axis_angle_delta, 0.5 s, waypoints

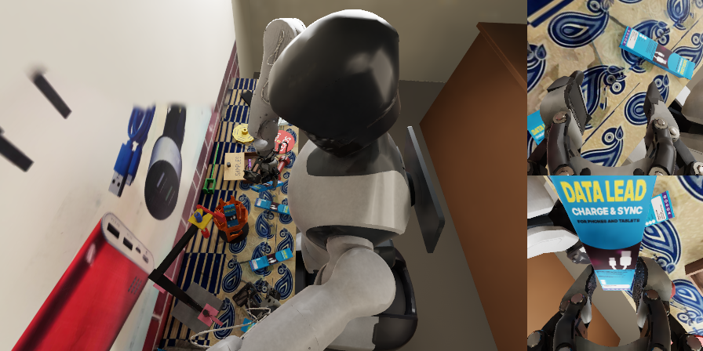R 191 -222 135, -18 39 -90, 76 -53 -38, 41. L 197 196 105, 37 -65 -67, -67 -68 29, 59. Camera 168 380 1055, 5 -57 -82, -100 -9 0

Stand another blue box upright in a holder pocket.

right position: 2.8 -2.9 5.8; rotation: 0.68 -0.71 0.17 22.7; gripper: 0.0
left position: -2.1 7.9 -3.3; rotation: 0.64 0.60 0.47 22.7; gripper: 6.0
